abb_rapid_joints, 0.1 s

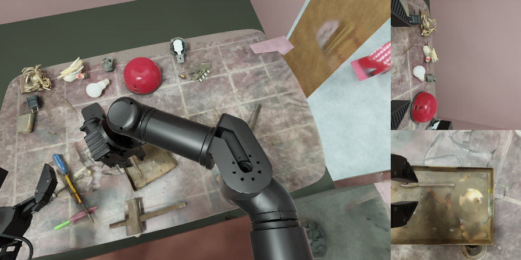R joints -84 -12 92 -63 -160 53 -72, 468 7 77, 0 0 -100, 30 -95 0, 32. L joints 7 8 14 -156 14 69 -10, 481 228 246, 95 -16 -26, -16 -99 2, 108. Camera 275 -156 774, 33 -8 -94, -24 -97 0
T_ROB_R: MoveAbsJ [-84.2,-12.2,91.8,-62.6,-159.6,52.6,-72.4], vmax, fine, tool0;
T_ROB_R: g_MoveTo 31.6;
T_ROB_L: MoveAbsJ [6.8,7.5,13.6,-156.2,13.6,69.3,-10.1], vmax, fine, tool0;
T_ROB_L: g_MoveTo 107.8;

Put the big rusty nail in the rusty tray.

T_ROB_R: MoveAbsJ [-84.0,-19.9,91.3,-72.1,-160.3,50.9,-73.8], vmax, fine, tool0;
T_ROB_R: g_MoveTo 33.0;
